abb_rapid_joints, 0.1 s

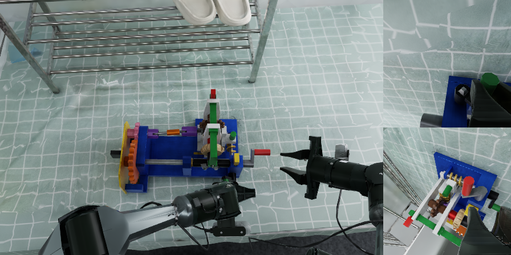R joints -26 67 -34 56 65 31, 240 -240 152, 44 60 -66, -87 9 -49, 29. L joints -69 110 -82 21 52 96, 196 -95 68, 33 -14 -93, 5 99 -13, 15. Camera -8 -1 899, 43 -1 -90, -5 -100 -1
T_ROB_R: MoveAbsJ [-26.2,67.0,-34.0,56.0,65.4,30.9], vmax, fine, tool0;
T_ROB_R: g_MoveTo 29.1;
T_ROB_L: MoveAbsJ [-69.5,110.0,-82.3,20.6,52.0,95.9], vmax, fine, tool0;
T_ROB_L: g_MoveTo 14.5;

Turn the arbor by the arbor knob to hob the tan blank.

T_ROB_R: g_MoveTo 30.1;
T_ROB_L: MoveAbsJ [-69.0,109.4,-79.2,20.8,50.2,95.2], vmax, fine, tool0;
T_ROB_L: g_MoveTo 0.0;
